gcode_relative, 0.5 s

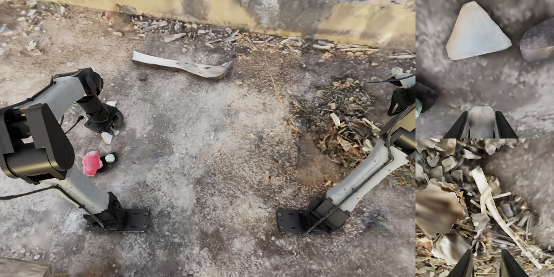R 331 -613 141, 1 -2 -100, 15 -99 2, 22. L 303 370 72, -4 0 -100, 92 -39 -4, 21. Camera -70 0 733, 46 2 -89, 1 -100 -2

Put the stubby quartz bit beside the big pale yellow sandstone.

T2 G91 G1 X-1.1 Y72.1 Z-0.5 A0.1 B-0.2 C0.5 S13.8
